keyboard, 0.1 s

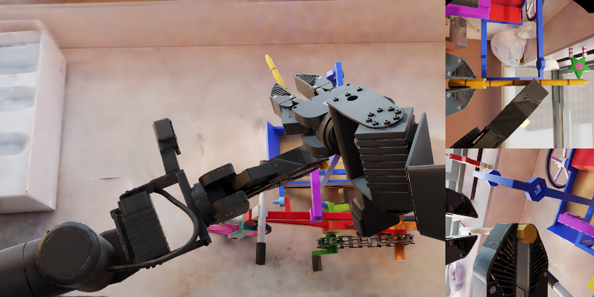R 53 602 289, -28 70 65, -92 0 -40, 26. L 88 614 199, 92 2 39, 2 -100 0, 14. Camera 909, -6 94 33, 100 6 0

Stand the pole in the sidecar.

R> d1 r2 s1 z2 L> x14
